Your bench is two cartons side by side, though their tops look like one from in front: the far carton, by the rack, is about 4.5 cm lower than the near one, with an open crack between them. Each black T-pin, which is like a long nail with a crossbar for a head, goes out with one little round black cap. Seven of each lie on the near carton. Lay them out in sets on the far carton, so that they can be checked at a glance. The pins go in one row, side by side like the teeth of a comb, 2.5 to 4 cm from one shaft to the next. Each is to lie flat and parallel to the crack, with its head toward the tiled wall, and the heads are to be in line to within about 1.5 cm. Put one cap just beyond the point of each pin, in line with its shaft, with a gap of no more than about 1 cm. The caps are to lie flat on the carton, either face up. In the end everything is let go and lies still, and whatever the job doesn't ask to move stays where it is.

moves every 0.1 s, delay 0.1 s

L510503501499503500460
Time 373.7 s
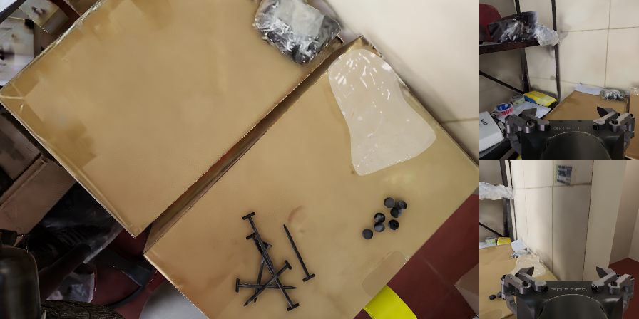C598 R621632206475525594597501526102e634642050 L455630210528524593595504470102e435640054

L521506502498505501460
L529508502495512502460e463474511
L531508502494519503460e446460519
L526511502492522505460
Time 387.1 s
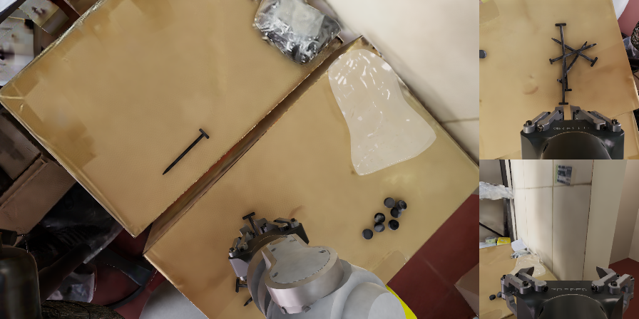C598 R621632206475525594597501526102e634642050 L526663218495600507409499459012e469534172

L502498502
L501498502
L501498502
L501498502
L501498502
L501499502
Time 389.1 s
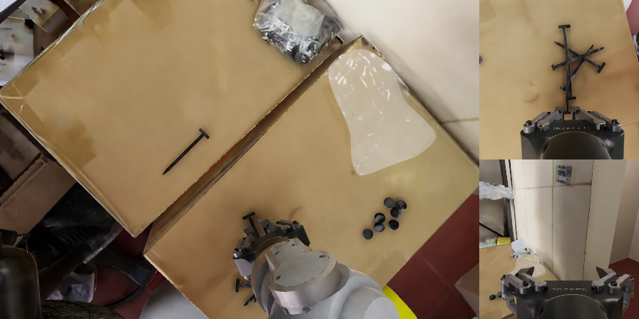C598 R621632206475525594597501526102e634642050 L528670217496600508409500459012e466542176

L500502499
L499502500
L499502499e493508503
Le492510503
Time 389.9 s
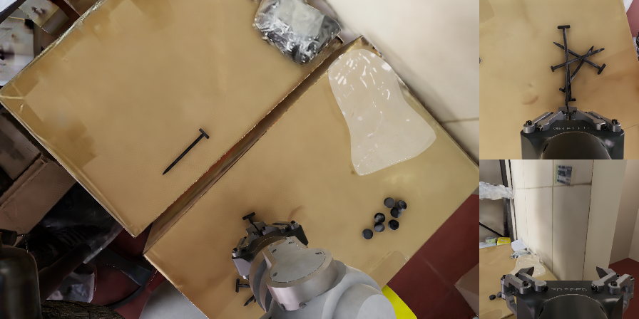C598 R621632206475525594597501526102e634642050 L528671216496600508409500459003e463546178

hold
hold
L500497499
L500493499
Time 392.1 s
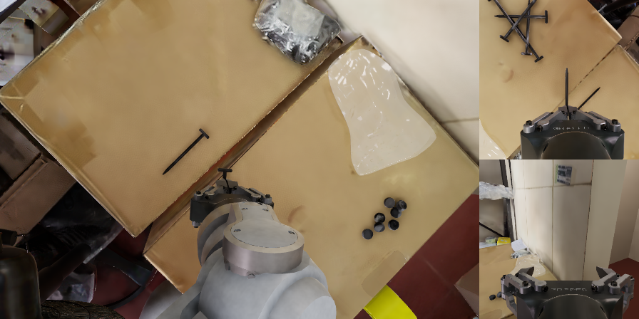C598 R621632206475525594597501526102e634642050 L515661235502598521401500513003e448546172

L475515531506532498498
L476520530505532497498
L482526523504528496498e487515498
L484530519504526496498e499506502
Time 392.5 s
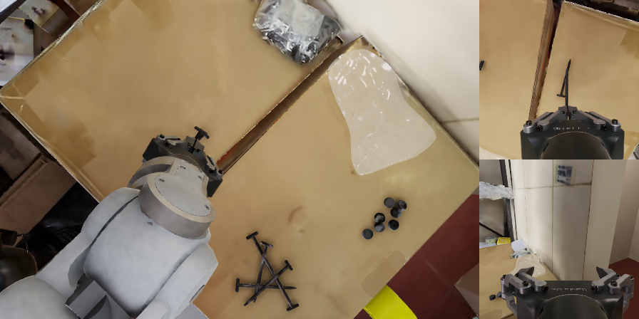C598 R621632206475525594597501526102e634642050 L507667248517595526418499557003e436555170

L486532511502516499498
L492530505500505499498
L499522501e514499509
L498516500e516493508
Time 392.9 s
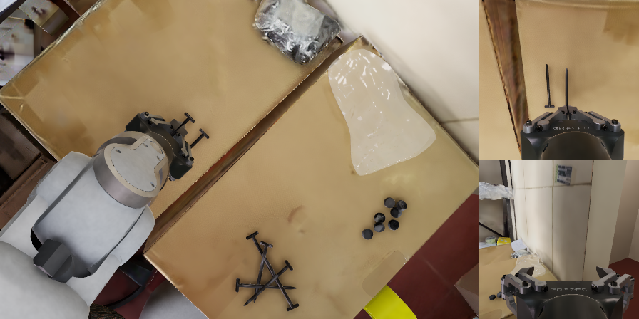C598 R621632206475525594597501526102e634642050 L503679252526593525430500571003e436558171

L499508501
L499505501
L500503500
L500502499e506496502
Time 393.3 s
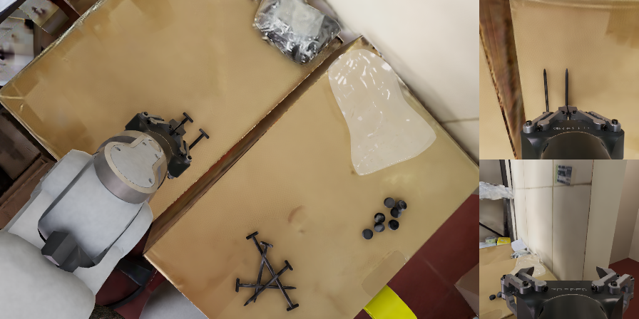C598 R621632206475525594597501526102e634642050 L502682253525593525430500571003e440557173

Le506496502
hold
hold
hold
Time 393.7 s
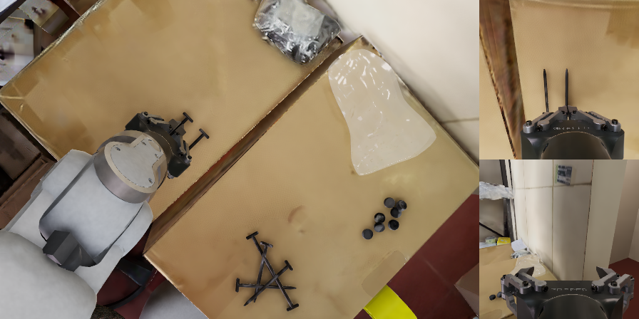C598 R621632206475525594597501526102e634642050 L502683253525593525430500571003e441556173

L500501499499500501514
L500501500500500500511
L501500500500500500509
hold
L498501500
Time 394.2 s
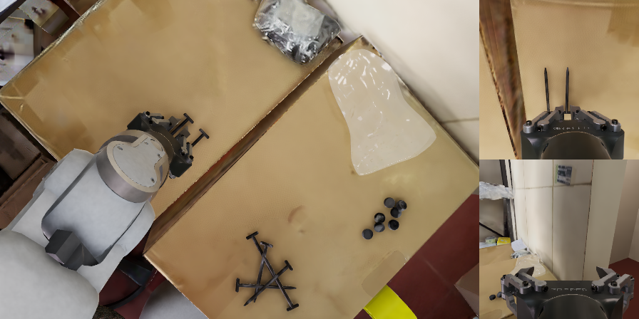C598 R621632206475525594597501526102e634642050 L503682253526593525430500572012e441556173

L498501500
hold
L499487499
L499474499
L511455492
L520446481499501500500e509454482
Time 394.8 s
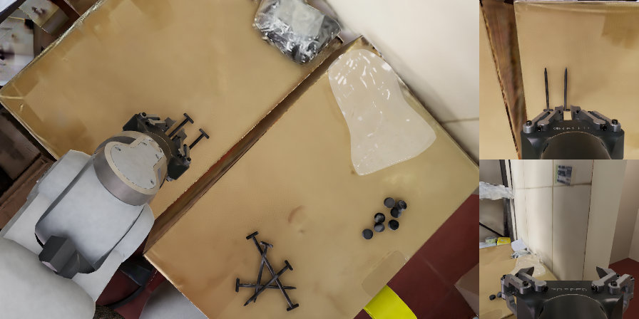C598 R621632206475525594597501526102e634642050 L502677252524594524430499571013e441551171

L534457464e518451484
L539472453499502502500
L541493441497502502500
L546497441498503501500
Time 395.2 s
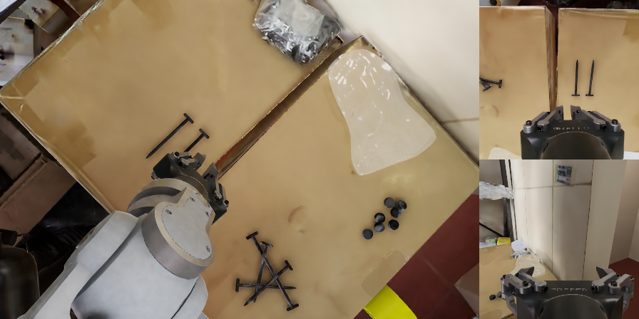C598 R621632206475525594597501526102e634642050 L513662238522595523429499571013e446536166

L546500441498503501500e532474495
L546499442498502501500e537473496
L538499449
L534500453499502501500
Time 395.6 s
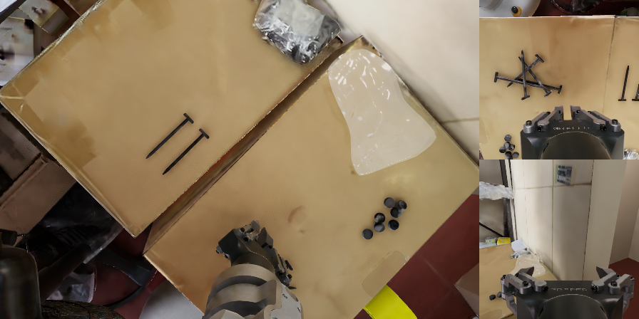C598 R621632206475525594597501526102e634642050 L530662216520596520430500571013e457528164

L527499466
L520499477
L510498490e499503503
L506498496e495504502
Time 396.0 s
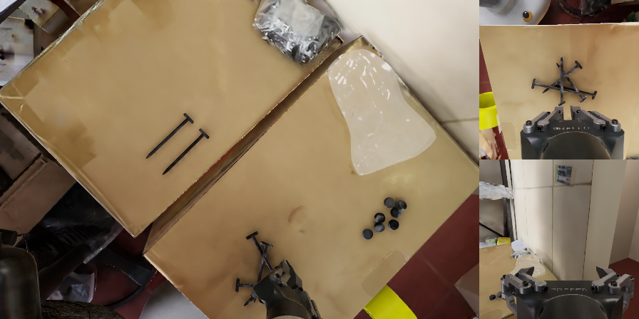C598 R621632206475525594597501526102e634642050 L538663203519596519431500572013e463526164

L504498500
L504498500
L503498500
L503498501
L502498500
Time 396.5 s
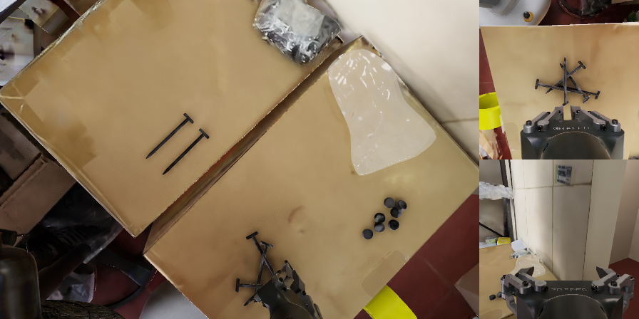C598 R621632206475525594597501526102e634642050 L539663203519596518431500573013e462527165

L502498500
hold
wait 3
L496503496
L492506491
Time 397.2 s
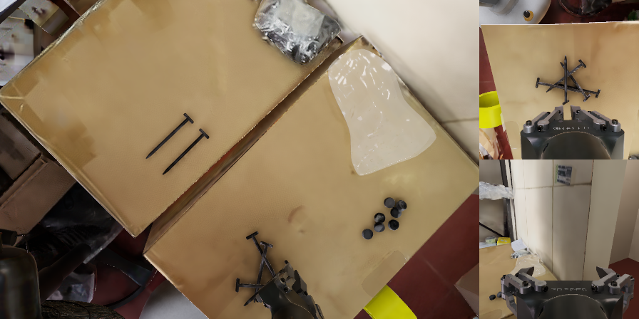C598 R621632206475525594597501526102e634642050 L540663203520596519431500573013e462527165

L492509493
L496510497e494511507
L499509500e494513509
L501507500
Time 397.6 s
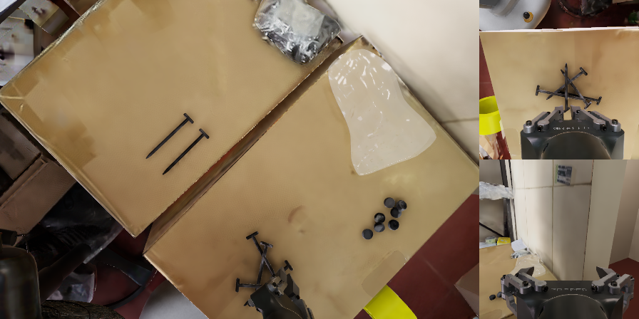C598 R621632206475525594597501526102e634642050 L538665201520596519431500573013e460528166

L501504502
L500503502
L500503501
L500503501e496507504
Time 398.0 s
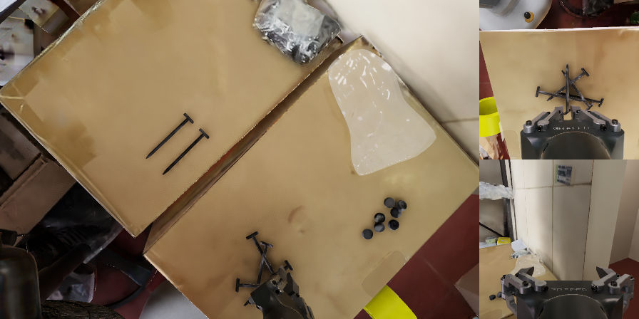C598 R621632206475525594597501526102e634642050 L538667201520596519431501572013e459531167

L499503501e495508504
hold
L500501501500500501486
L500501501500500501486
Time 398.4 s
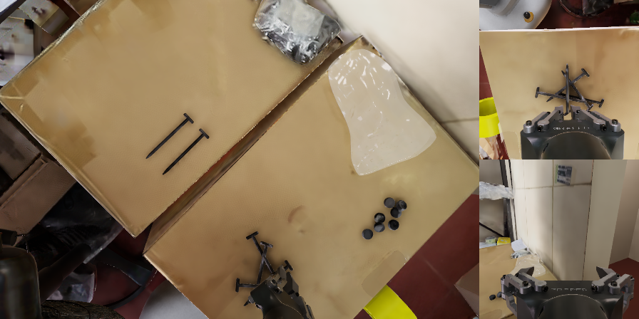C598 R621632206475525594597501526102e634642050 L538667201520596519431500573010e458532168

L500501500500500500493
hold
hold
hold
L499497499
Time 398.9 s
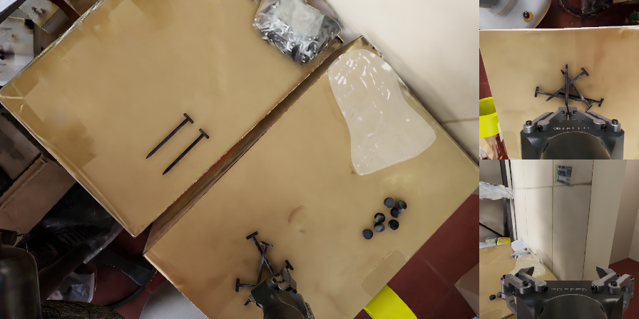C598 R621632206475525594597501526102e634642050 L538667201520596519431500573003e458532168

L500493500
L500484500
L501477501
L502476501
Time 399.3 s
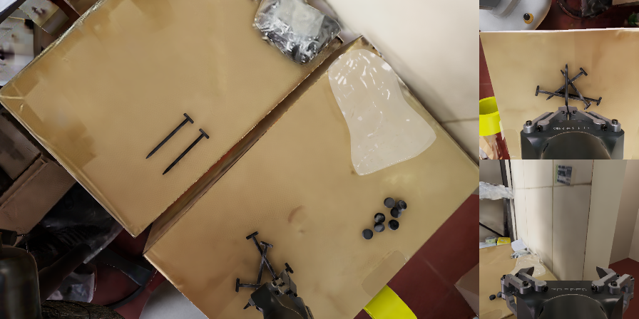C598 R621632206475525594597501526102e634642050 L538664201519596518431500572003e457530166

L502478501
L501487500
L501494501
hold
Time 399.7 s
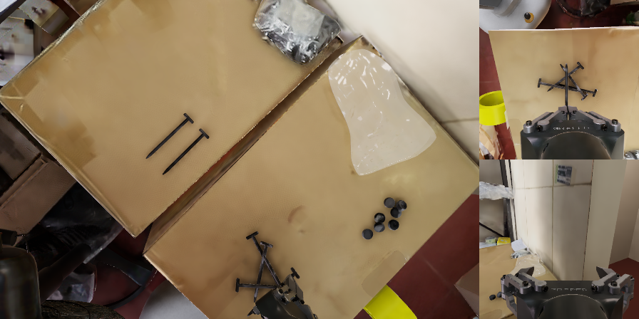C598 R621632206475525594597501526102e634642050 L538657201519596519431500573003e455527163

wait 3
L493500511
L486502522500500501498
L473505539501499504498
L467505549502499505498e505500502
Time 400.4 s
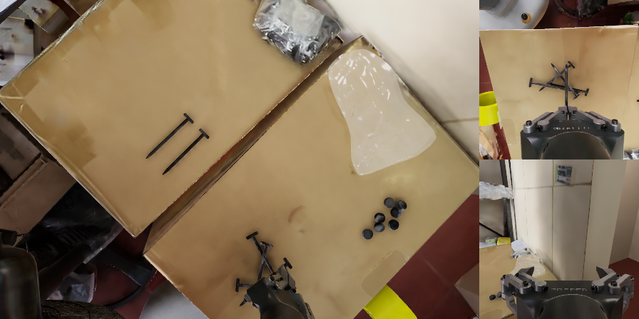C598 R621632206475525594597501526102e634642050 L534658206518597519432499573003e454528163

L462505557502498506498e510498503
L460505560503498507498
L460505561503498507498
L460506558502498507498e518505511
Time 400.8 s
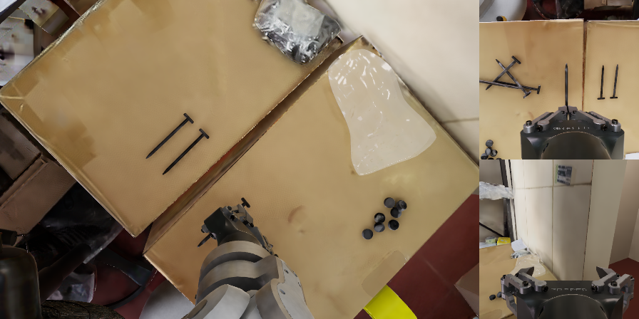C598 R621632206475525594597501526102e634642050 L519660228510597521432491573003e456530165

L460507559502498507498e525505512
L460509561503498507498
L463523554503497506498
L469534546503498506498e522529523
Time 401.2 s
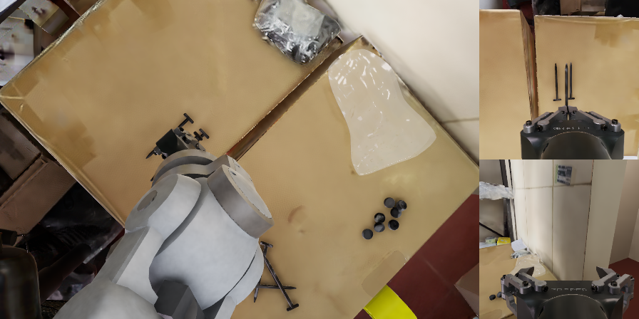C598 R621632206475525594597501526102e634642050 L504664250501597524431483571003e463534171

L481537527501499504498e522525519
L490531516
L496522507
L499517502
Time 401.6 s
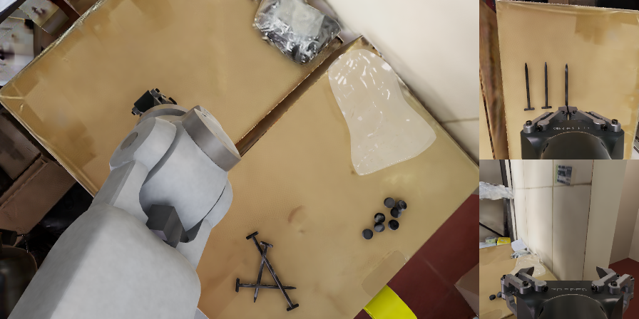C598 R621632206475525594597501526102e634642050 L497677259496597525431480569003e468544178

L499510502
L499507501
L499504502
L500502502
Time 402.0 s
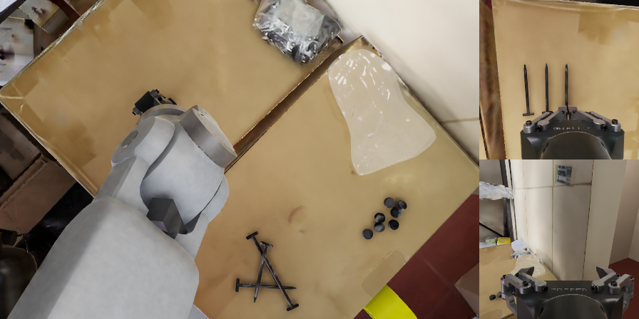C598 R621632206475525594597501526102e634642050 L497681259497597525431480569003e469547179

L500501501
hold
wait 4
L500500500500500500514
L500500500500500500511
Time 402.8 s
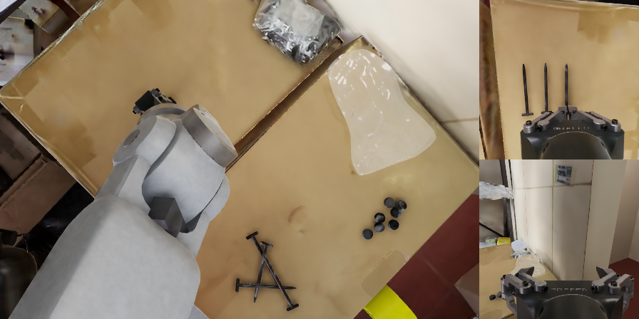C598 R621632206475525594597501526102e634642050 L497682260496597525431479569004e469547179

L500500500500500500508
hold
hold
hold
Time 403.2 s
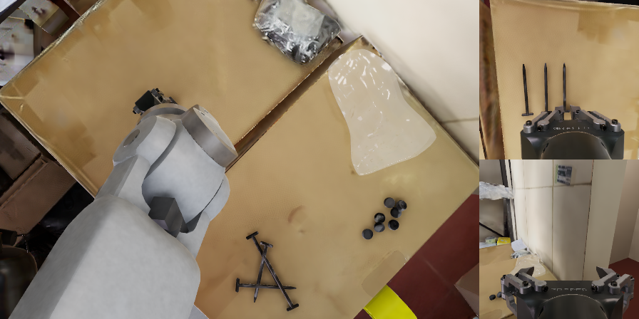C598 R621632206475525594597501526102e634642050 L497682260496597525431479569012e469546179

hold
L500487500505500500500
L500474500511499499500
L507462489507491498500
L513459476501483498500
L524465466496477497500
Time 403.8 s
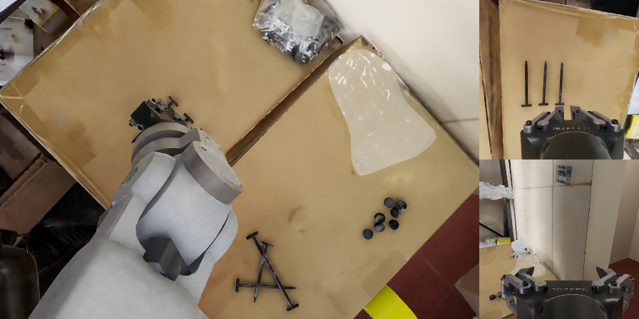C598 R621632206475525594597501526102e634642050 L497671258494594533424474560012e467538175

L529475457492474495500
L533488451489473494500
L532493452489472494500
L532498451488473493500e497503502
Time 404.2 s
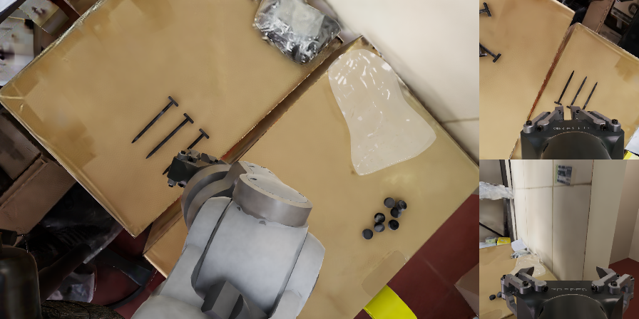C598 R621632206475525594597501526102e634642050 L509663240490598518405486527012e472530170

L531498452488473492500e483509505
L533501449486472490500
L534500449486473491500
L530500453487474492500e481512505
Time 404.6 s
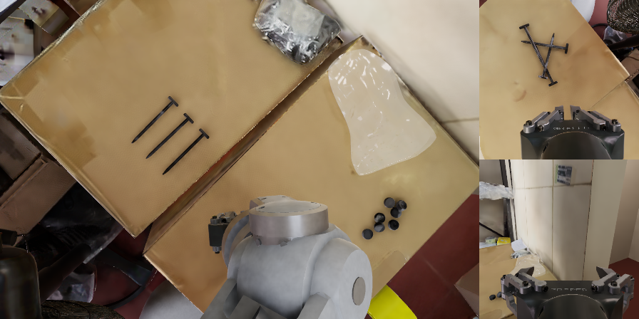C598 R621632206475525594597501526102e634642050 L522663219499600496401499488012e471532171

L529499455487476493500e473517507
L527500458486480495500
L524499463487485498500
L518499474493492499500
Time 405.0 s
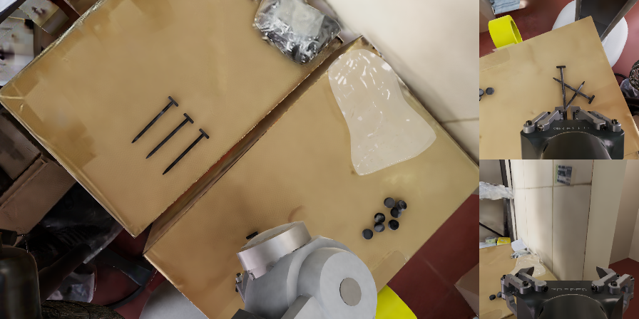C598 R621632206475525594597501526102e634642050 L533663201511597479410500456012e465536173

L513500481498497499500e490508503
L508499489e489507502
L504499495
L502499500
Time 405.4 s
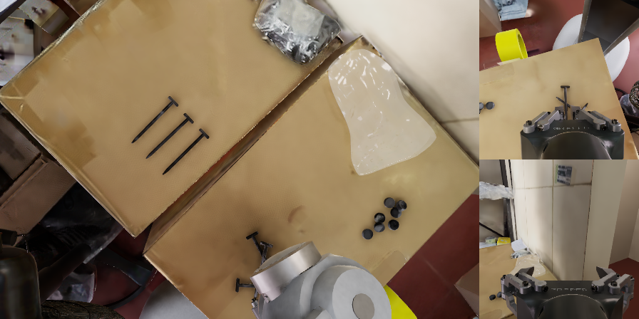C598 R621632206475525594597501526102e634642050 L537663195512596476412499452012e464539174

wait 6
L503503494
L506506488
L506509487
L505510490e495512505
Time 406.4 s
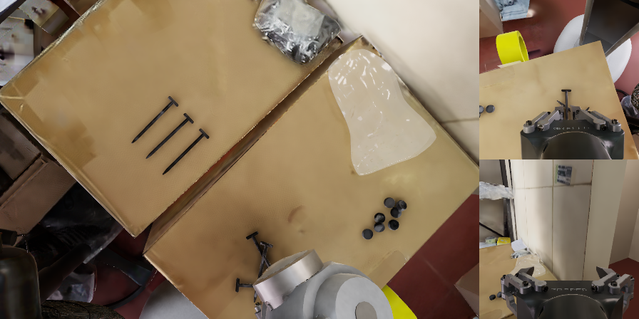C598 R621632206475525594597501526102e634642050 L539664193513596476413499451012e464539174

L503509494e492514506
L502507495
L501505497
L501505498
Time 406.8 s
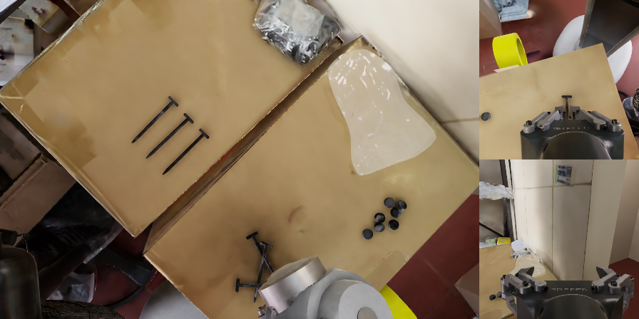C598 R621632206475525594597501526102e634642050 L540667190513596476413499451012e463543176

L501504498e494508502
L500503499e492509503
L500502498
hold
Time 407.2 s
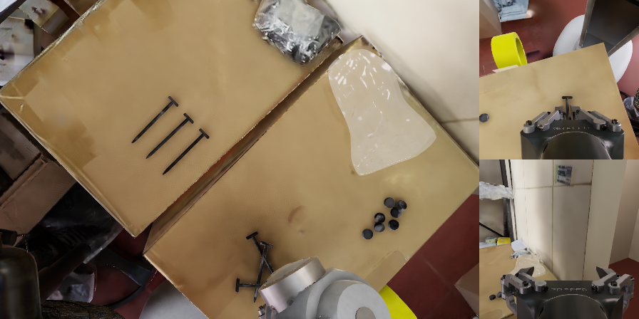C598 R621632206475525594597501526102e634642050 L540668190513596476413499451012e462546177

hold
L500501499
L500501499501500500487e495505501
L500501499501500499487e495505501
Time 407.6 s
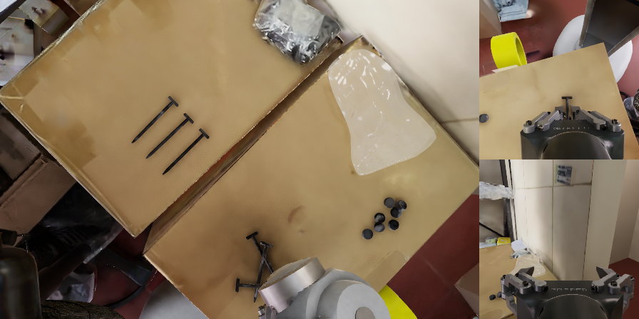C598 R621632206475525594597501526102e634642050 L540669190513596476413499451010e462546177

L500500498499500499493
hold
L499501502
hold
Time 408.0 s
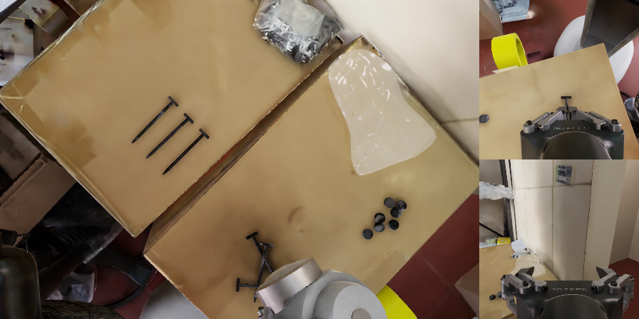C598 R621632206475525594597501526102e634642050 L540669190514596476413500451003e460547178

L500497500
L500493500
L500484500
L501478501
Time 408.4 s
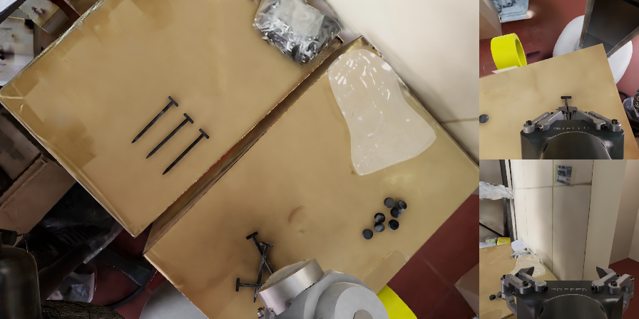C598 R621632206475525594597501526102e634642050 L540667190513596475413499451003e460546177

L501476501
L501478500e491496495
L501487500e493500498
L501495500
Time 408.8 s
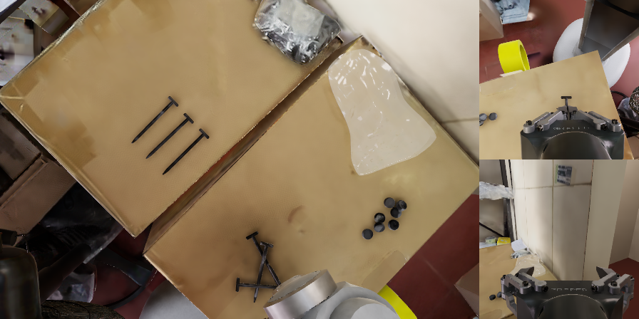C598 R621632206475525594597501526102e634642050 L540659190513596476413500451003e458543175

L500500500
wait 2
L493500510500498500498
L487501520500495500498
L480502532500486500498
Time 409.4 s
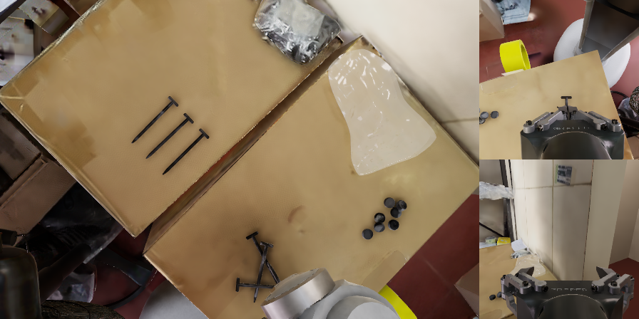C598 R621632206475525594597501526102e634642050 L539659192514596476413500450003e456544175

L476503538500478500498
L472503544500471499498
L471503546500468499498
L470504547500467499498
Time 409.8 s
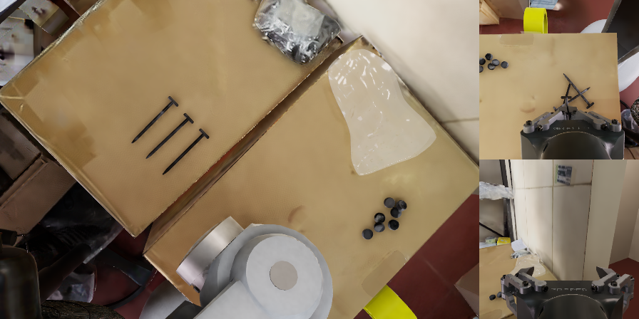C598 R621632206475525594597501526102e634642050 L527660209522596482439500421003e447547173

L471504547500466499498
L470504548500466499498
L469503548500467499498
L469503548500467498498
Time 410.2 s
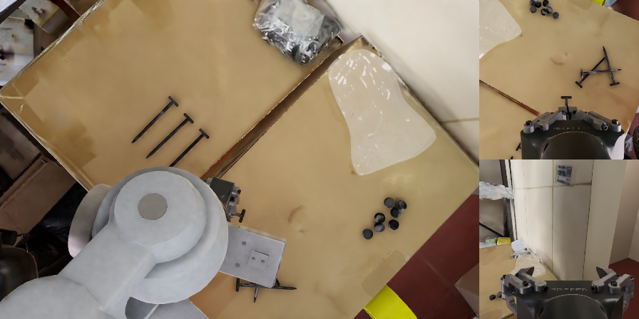C598 R621632206475525594597501526102e634642050 L517661225529595493477500403003e440550171

L469503548500466498498
L468504548501466499498
L469503548501467499498
L470507546501467499498e501506503
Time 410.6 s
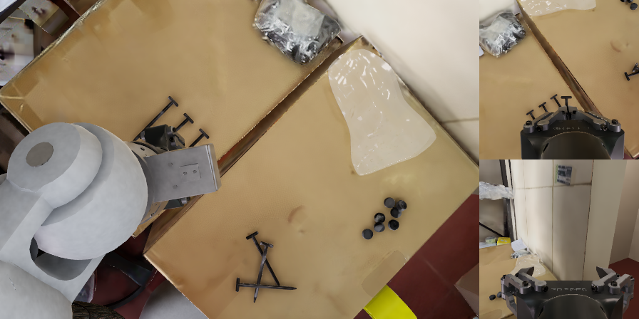C598 R621632206475525594597501526102e634642050 L505663244531595507525500403003e436555170

L470512546501467499498e507503506
L472523538501473501498
L476530532501478501498
L486533518500488500498
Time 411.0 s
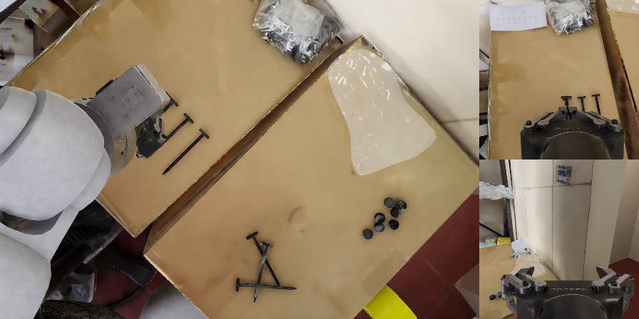C598 R621632206475525594597501526102e634642050 L495669260526594521563500422003e437559172

L491530511500495501498
L496522505e516499508
L499515502e517492507
L497507503
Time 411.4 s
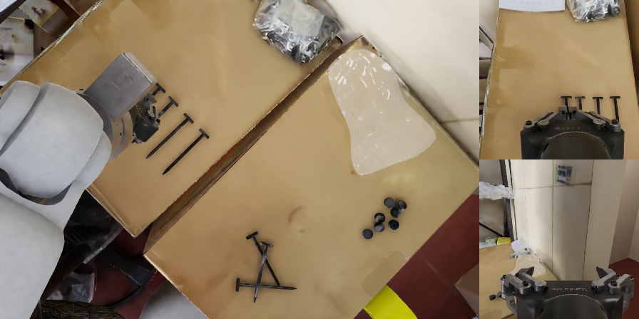C598 R621632206475525594597501526102e634642050 L492680263525594522569499428003e442563176

L497505503
L500503502e508494502
Le508494502
hold
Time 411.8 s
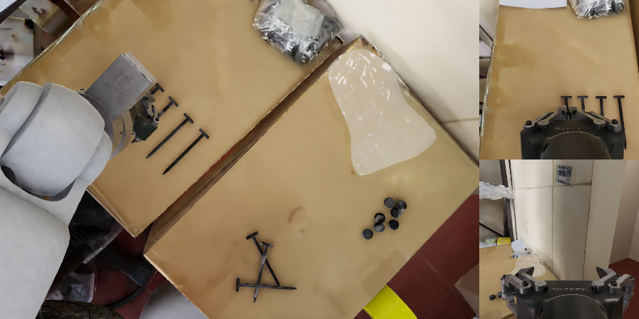C598 R621632206475525594597501526102e634642050 L492682264524594523569500428003e445561177

hold
hold
L499499501501500500514
L499499501500500500511
L500499500500500500508
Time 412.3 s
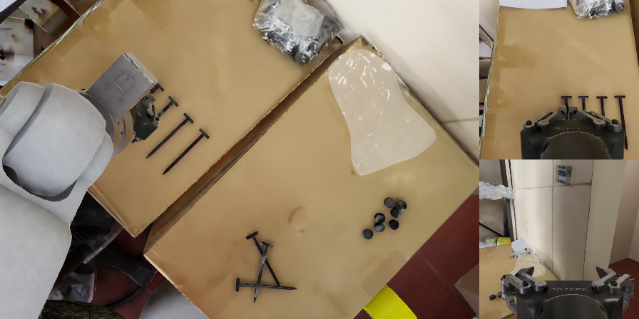C598 R621632206475525594597501526102e634642050 L492682264524594523569500428008e445560177

hold
hold
hold
hold
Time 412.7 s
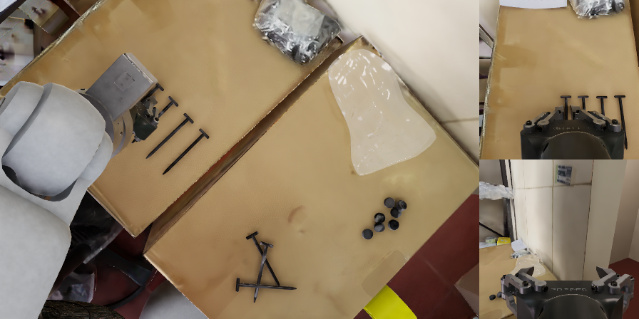C598 R621632206475525594597501526102e634642050 L492682264524594523569500428012e445560177

L500488500
L501477500
L505463491499506501500
L509458480497511503500e516458490
L518465465496515505500e524452489
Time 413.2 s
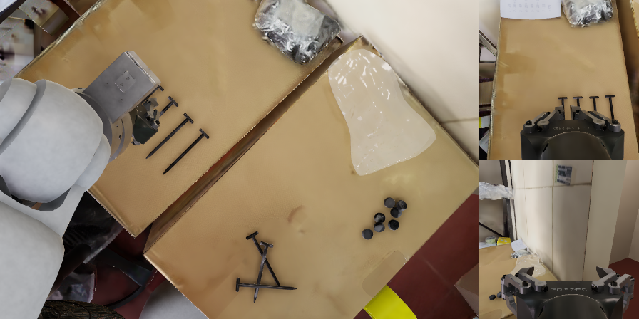C598 R621632206475525594597501526102e634642050 L493671262524595521565500424012e446553175

L525475453496519507500
L528491442495521507500
L530498441495521507500
L531503440496521507500e531470491
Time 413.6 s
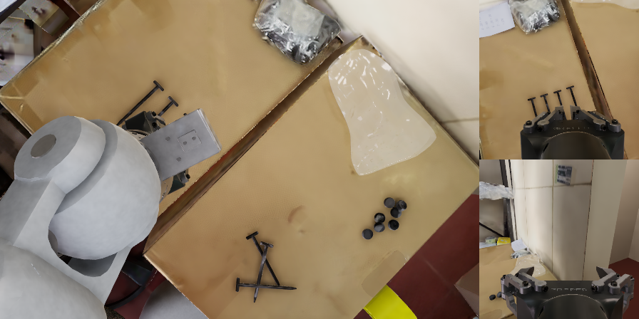C598 R621632206475525594597501526102e634642050 L502662244519598511543501410012e454537170

L531502440496521507500e535470490
L527502440497520508500
L527502441498520508500
L529502443499520508500
